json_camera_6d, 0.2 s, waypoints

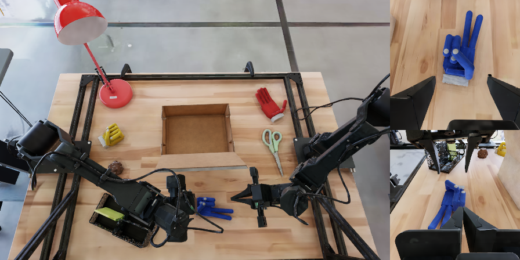R 127 221 707, -90 22 38, -5 -91 41, 0. L -19 248 713, 54 27 80, 5 94 -35, 65. Camera 834, 1 -40 -92
{"right": {"position": [0.127, 0.221, 0.707], "rotation": [-0.435, -0.352, -0.829, -0.051, -0.909, 0.413], "gripper": 0.000}, "left": {"position": [-0.019, 0.248, 0.713], "rotation": [0.837, -0.233, -0.495, 0.054, 0.936, -0.349], "gripper": 0.065}}

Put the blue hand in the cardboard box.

{"right": {"position": [0.127, 0.221, 0.706], "rotation": [-0.429, -0.355, -0.831, -0.049, -0.909, 0.414], "gripper": 0.000}, "left": {"position": [-0.022, 0.248, 0.720], "rotation": [0.854, -0.195, -0.481, 0.014, 0.935, -0.354], "gripper": 0.066}}
